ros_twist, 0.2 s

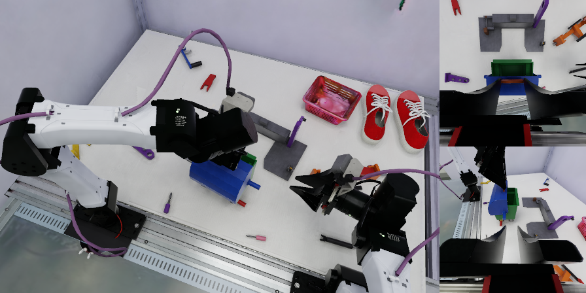R 184 -146 172, 25 96 -9, 97 -25 2, 26. L 203 36 193, 69 -15 -71, -21 -98 0, 54. Camera -153 -67 800, 50 17 -85, 33 -94 1

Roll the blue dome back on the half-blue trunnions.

right_twist: {linear: {x: 0.000, y: 0.000, z: 0.000}, angular: {x: 0.00, y: 0.00, z: 0.00}}
right_gripper: {position: 0.026}
left_twist: {linear: {x: 0.024, y: -0.003, z: -0.005}, angular: {x: 0.07, y: 0.28, z: -0.01}}
left_gripper: {position: 0.012}
